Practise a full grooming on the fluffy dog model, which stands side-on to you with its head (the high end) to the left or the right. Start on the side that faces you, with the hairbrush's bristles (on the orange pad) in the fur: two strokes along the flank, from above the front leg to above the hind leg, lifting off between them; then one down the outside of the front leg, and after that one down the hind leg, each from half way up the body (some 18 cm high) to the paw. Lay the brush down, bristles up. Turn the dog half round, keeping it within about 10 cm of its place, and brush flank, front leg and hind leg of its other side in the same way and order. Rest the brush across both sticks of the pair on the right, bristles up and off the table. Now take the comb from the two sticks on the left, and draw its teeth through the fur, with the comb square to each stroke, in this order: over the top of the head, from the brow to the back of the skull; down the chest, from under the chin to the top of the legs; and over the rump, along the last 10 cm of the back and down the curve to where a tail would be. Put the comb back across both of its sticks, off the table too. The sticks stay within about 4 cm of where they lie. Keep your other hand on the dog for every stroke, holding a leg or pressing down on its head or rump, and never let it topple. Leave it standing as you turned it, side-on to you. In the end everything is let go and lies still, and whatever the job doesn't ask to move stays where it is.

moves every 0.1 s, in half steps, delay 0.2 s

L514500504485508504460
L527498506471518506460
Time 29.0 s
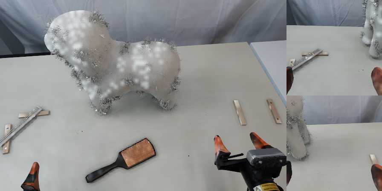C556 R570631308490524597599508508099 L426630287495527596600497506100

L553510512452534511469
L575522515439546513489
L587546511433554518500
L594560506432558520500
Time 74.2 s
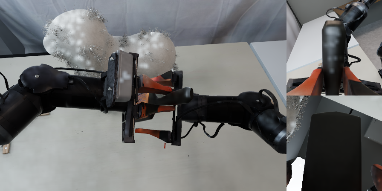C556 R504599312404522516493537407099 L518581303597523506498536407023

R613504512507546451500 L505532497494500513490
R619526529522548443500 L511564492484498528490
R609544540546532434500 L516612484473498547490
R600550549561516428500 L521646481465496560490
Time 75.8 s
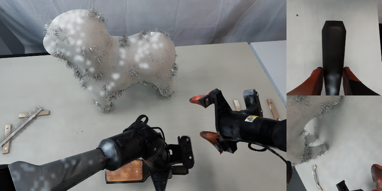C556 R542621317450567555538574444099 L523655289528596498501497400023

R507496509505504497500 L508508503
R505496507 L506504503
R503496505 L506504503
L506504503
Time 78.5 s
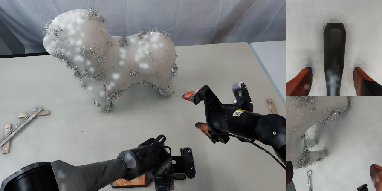C556 R539626326454566559549574455095 L526670290523597504502504400051

R477640575525494439500 L359442508492484527500
R493596549521496451500 L381480511495484523500
R503590549527496441500 L359514512494478527500
R506572555536494432500 L344514514499472524500
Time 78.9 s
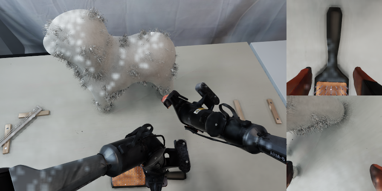C556 R531649340469571563571561466095 L515657289517598502505501400051

R498558566548488422500 L318510516501466524500
R496522570556486419500 L313500521507462519500
R496500568560490420500 L319492524514460514500
R498488556556492423500 L332488526521462509500
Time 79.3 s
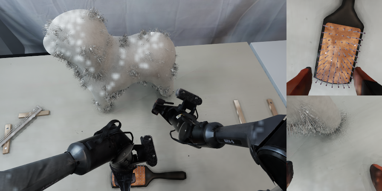C556 R530661348490565575591537481095 L490659291503600502520502402051

R500482544549494428500 L345488526525464506500
R502486529537498441500 L376490518524472503500
R504490517529500452500 L401492514522478503500
R507494507516502470500 L442494508514488502500
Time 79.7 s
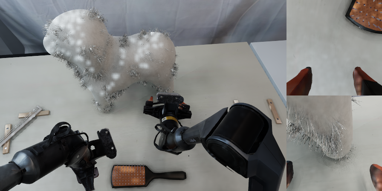C556 R528661357505542591600502493095 L463657295497599513539513409051

R508496503509502483500 L469498506508494501500
R508498501505502491500 L488498502
R508500501503502494500 L492500501
R510500499503502494500 L492500499
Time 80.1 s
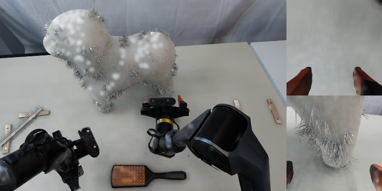C556 R527660359510533594599488494095 L455656296495598519545520413051

R510500501 L492500499
R508500499 L494500499
R506500499
R504502499
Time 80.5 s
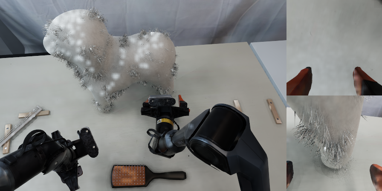C556 R528660359511531594599487493095 L454656296495598520545520413051

hold
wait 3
R507508523502500498500
R511514548506498499500
R511514564508498499500
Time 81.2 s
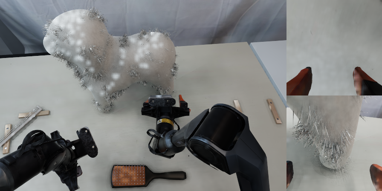C556 R528660359511531594599486493095 L454656296495598520545520413051

R504508569510498503500
R499504563507498505500
R498502556505500505500
R497500538
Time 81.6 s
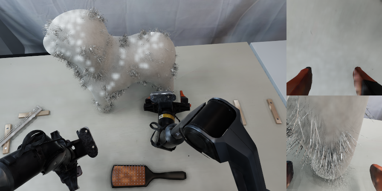C556 R531664367512529595598483493095 L454656296495598520545520413051

R495500521
R494500511
R495500507
R495498507500498502460
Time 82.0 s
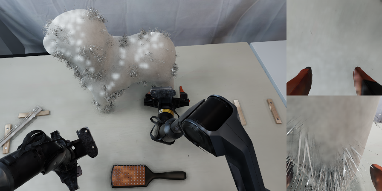C556 R531664372512527596598484492095 L454656296495598520545520413051

R495498507500498502460
R495498507500498502460
R499498506500500502460
R499498504500500502460
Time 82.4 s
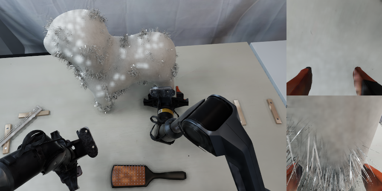C556 R530664372511527596599485493071 L454656296495598520545520413051

R500498502500500502460
R500498502500500502460
hold
hold
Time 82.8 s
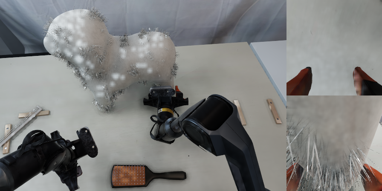C556 R530664373511527596599485493069 L454656296495598520545520413051

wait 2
R501496510500488500490
R501494522500476500490
R497494534500464500490
R489492537502458500490
R479494535502452498490
R471494534502450498490
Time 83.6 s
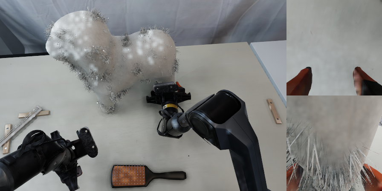C556 R531664378500528596599485505069 L454656296495598520545520413051

R463494535502450498490
R454492538502448498490
R446494537504448499490
R443492532504446501490
